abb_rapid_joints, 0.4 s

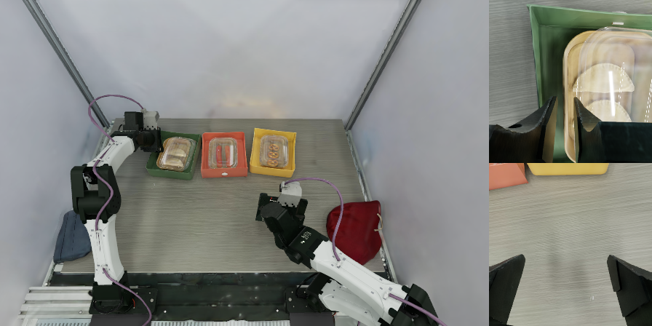R joints 45 57 36 -20 40 35, 256 -179 150, 86 -5 -51, -10 -99 -8, 93. L joints 0 131 106 -26 12 1, 569 282 61, 62 -20 -76, -13 -98 16, 18. Camera -92 -46 940, 55 -3 -83, -1 -100 3
T_ROB_R: MoveAbsJ [44.6,56.7,36.0,-20.4,39.8,34.9], vmax, fine, tool0;
T_ROB_R: g_MoveTo 92.5;
T_ROB_L: MoveAbsJ [0.4,131.0,106.3,-26.0,11.6,1.4], vmax, fine, tool0;
T_ROB_L: g_MoveTo 17.8;

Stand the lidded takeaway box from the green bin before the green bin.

T_ROB_L: MoveAbsJ [0.4,132.8,106.3,-26.1,11.6,1.5], vmax, fine, tool0;
T_ROB_L: g_MoveTo 12.3;
